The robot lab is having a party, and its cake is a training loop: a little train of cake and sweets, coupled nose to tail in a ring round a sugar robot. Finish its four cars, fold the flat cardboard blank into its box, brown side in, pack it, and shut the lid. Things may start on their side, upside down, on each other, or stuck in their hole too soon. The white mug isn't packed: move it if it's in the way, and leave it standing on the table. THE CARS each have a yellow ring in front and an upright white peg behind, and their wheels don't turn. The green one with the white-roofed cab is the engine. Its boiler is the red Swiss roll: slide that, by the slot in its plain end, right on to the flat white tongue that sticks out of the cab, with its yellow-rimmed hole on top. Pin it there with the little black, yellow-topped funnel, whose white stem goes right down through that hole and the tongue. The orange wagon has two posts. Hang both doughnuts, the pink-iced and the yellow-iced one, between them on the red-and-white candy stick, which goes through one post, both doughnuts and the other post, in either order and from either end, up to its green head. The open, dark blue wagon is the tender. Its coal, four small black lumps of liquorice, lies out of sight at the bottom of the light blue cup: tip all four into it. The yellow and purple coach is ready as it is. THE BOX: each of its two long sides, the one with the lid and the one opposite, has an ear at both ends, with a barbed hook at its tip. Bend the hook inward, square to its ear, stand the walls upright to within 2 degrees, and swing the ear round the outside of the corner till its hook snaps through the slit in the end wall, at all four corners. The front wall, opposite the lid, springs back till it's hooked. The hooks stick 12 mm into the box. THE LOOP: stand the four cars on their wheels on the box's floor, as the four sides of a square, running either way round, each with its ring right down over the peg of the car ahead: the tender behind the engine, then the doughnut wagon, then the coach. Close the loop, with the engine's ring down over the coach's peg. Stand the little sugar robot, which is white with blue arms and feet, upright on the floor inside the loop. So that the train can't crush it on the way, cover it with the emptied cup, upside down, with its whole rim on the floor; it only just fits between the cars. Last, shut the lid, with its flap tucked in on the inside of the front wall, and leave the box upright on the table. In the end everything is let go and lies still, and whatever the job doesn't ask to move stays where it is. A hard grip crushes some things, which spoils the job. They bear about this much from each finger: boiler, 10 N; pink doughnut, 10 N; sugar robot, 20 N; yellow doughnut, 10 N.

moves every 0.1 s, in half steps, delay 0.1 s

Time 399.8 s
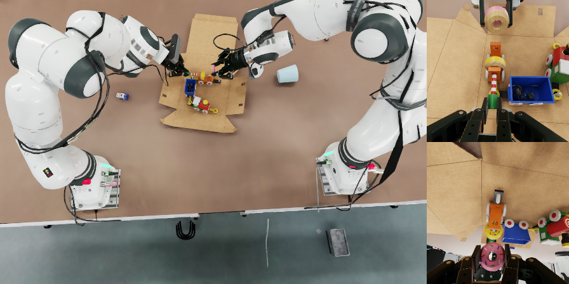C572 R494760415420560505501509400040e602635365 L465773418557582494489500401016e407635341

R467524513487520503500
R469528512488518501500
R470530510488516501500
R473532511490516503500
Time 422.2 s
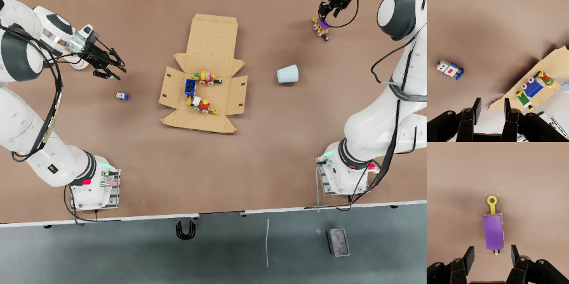C572 R632761485501600497595500533060e633641379 L399754404563574479571455555039e377621334

R492500526505492504500 L443514486463460501500
R494502522504494502500 L445516487463460501500
R497504515 L444518490464460503500
R499504508 L444520493466460501500
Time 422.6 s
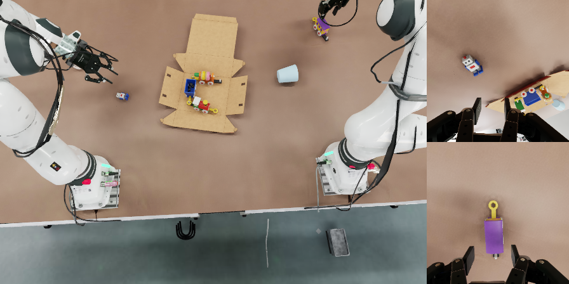C572 R631761487501600499593499536060e633642380 L388757401566572479556471578039e376622338

L444522496466458501500
L444528500467458500500
L448532505469458499500
R498496497 L466526511478468497500
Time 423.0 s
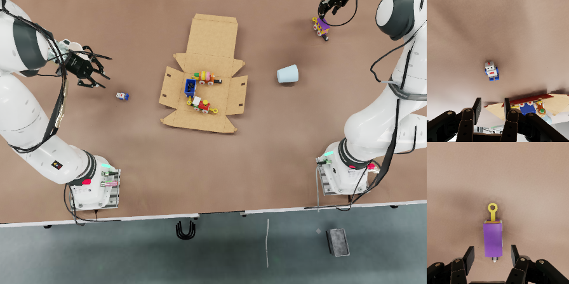C572 R631762488501600500593500537060e633642380 L379761398567571480539489591039e376624342

R498498497 L478530514485478497500
R498498497 L491532517492486496500
R499498496 L498532520496488495500
R499498496 L501530517496490495500
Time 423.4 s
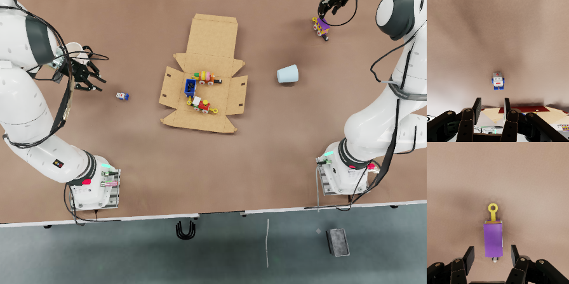C572 R631761489500600500593500537060e633642380 L374766397568571481529498596039e378628348

R499498496 L501526517498492494500
R499498496 L502522519499492493500
R499498496 L502518519501492492500
R499498496 L502518519501492492500
